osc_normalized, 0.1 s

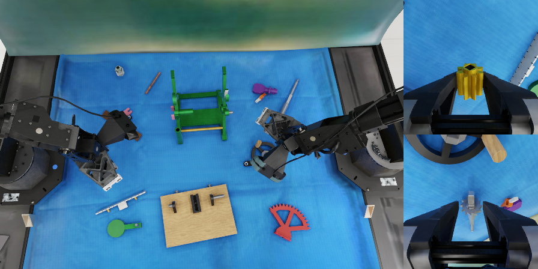R 81 -223 50, 48 -1 -88, 50 82 27, 29. L -19 246 65, 0 -1 -100, -78 -63 1, 27. Camera -207 3 771, 36 -1 -93, -3 -100 0

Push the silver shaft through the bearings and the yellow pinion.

[0.015, 0.002, -0.026, 0.000, 0.000, 0.000, 0.08, 0.000, 0.000, 0.000, 0.000, 0.000, 0.000, 0.54]
